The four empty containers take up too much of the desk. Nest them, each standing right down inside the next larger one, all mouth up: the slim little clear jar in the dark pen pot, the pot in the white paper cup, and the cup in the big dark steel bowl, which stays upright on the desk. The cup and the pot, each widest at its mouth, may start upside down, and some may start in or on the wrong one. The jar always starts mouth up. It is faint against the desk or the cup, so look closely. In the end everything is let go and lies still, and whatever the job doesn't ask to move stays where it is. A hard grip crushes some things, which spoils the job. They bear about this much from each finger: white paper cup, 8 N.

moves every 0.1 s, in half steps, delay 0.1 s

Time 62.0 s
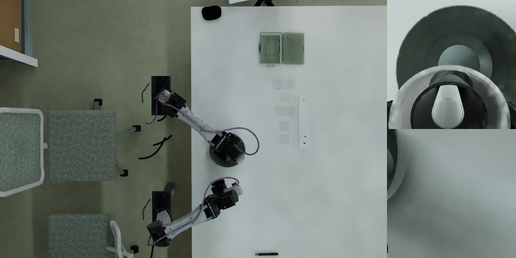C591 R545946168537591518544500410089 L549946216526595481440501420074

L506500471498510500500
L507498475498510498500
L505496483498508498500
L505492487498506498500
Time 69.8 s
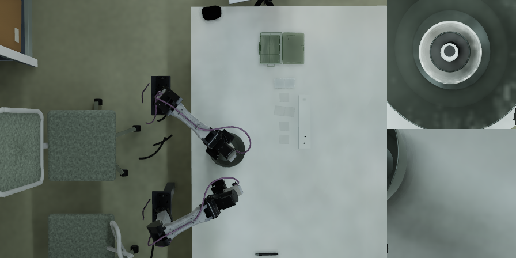C591 R545946168537591518544500410089 L540955218525595480436500423089

hold
hold
hold
hold
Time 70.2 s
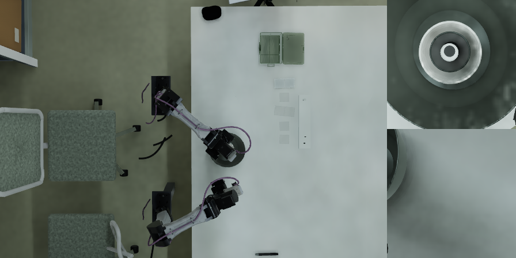C591 R545946168537591518544500410089 L540955218525595480436500423089

done
